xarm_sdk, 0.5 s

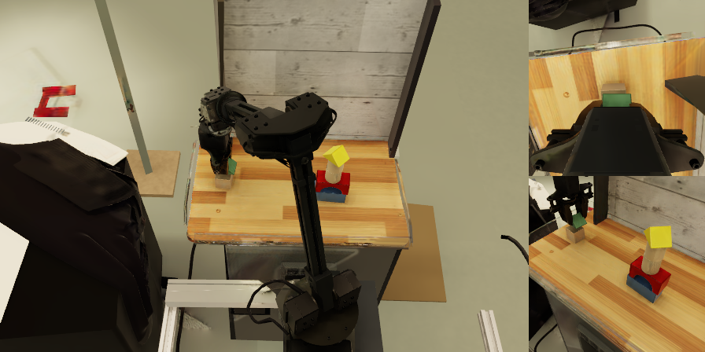R 300 162 60, 1 0 -100, 99 -13 1, 29. Camera -298 70 809, 60 2 -80, 2 -100 0
arm.set_servo_cartesian([300.1, 162.0, 59.9, 179.3, -0.1, 82.5])
arm.set_gripper_position(445)

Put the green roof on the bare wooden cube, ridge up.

arm.set_servo_cartesian([297.5, 162.5, 45.4, 179.6, -0.3, 82.2])
arm.set_gripper_position(0)
